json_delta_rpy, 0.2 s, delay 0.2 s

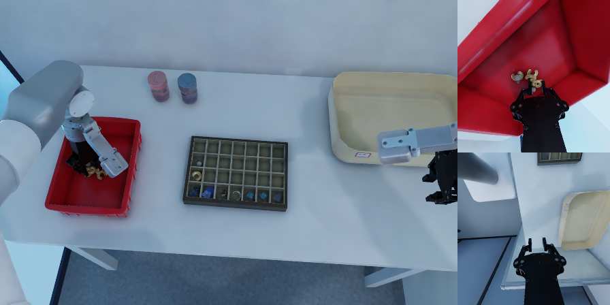R 383 -294 269, 0 -1 -100, 100 2 0, 29. L 468 417 24, -20 12 -97, -82 53 23, 24. Camera 122 37 862, 45 4 -89, 9 -100 0

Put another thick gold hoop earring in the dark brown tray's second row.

{"left": {"position": {"x": 0.3, "y": -5.6, "z": 29.6}, "rotation": {"roll": -2.4, "pitch": -3.9, "yaw": 0.0}, "grip": 0.27}}
